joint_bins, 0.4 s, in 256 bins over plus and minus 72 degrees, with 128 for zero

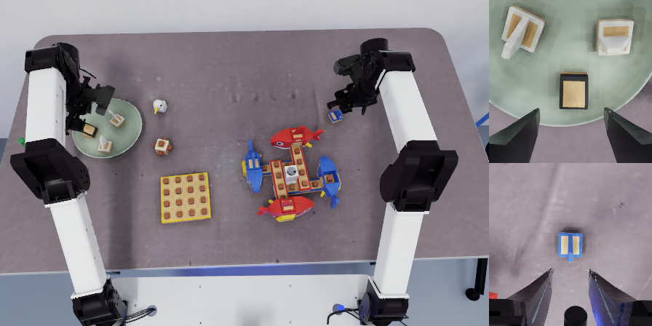R joints 0 134 128 -69 -5 -19, 515 -285 94, 24 9 -97, 34 -94 0, 30. L joints 11 144 145 -86 -10 112, 481 434 78, 2 17 -99, -99 16 1, 55. Camera 2 5 866, 41 -1 -91, 0 -100 1

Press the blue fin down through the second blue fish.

128 131 121 140 128 128 88 128 128 128 128 128 128 162
